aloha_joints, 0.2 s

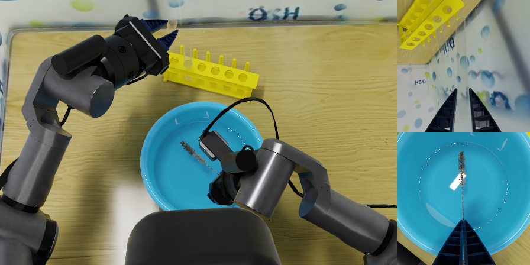R joints -29 -41 40 -122 -37 88 -69, 318 -98 99, 22 20 -96, 64 -76 -1, 2. L joints -47 20 -16 -82 45 54 -59, 596 5 254, 62 -56 -55, 75 62 22, 19. Camera 30 -24 1295, 32 -2 -95, -5 -100 0
[-0.814, 0.351, -0.286, -1.429, 0.792, 0.939, -1.037, 0.19, -0.510, -0.711, 0.707, -2.122, -0.654, 1.540, -1.208, 0.02]

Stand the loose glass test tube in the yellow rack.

[-0.859, 0.335, -0.245, -1.328, 0.868, 0.962, -1.075, 0.00, -0.511, -0.701, 0.728, -2.080, -0.648, 1.527, -1.226, 0.00]
